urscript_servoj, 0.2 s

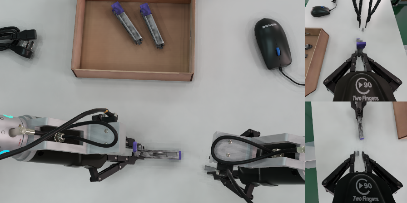R joints 100 -44 -95 81 -72 -56 36, 380 -111 30, 5 48 -88, 98 -18 -4, 25. L joints -90 54 81 -56 60 65 -5, 404 34 39, 0 -67 -74, -100 0 0, 16. Camera 299 -2 847, 25 1 -97, 0 -100 -1
servoj([1.7440, -0.7647, -1.6515, 1.4163, -1.2619, -0.9772, 0.6362]) # right
rq_move(190) # right
servoj([-1.5661, 0.9424, 1.4118, -0.9829, 1.0433, 1.1316, -0.0883]) # left
rq_move(213) # left

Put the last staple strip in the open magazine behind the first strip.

servoj([1.7154, -0.7856, -1.6567, 1.4061, -1.2742, -0.9485, 0.6388]) # right
rq_move(192) # right
rq_move(255) # left
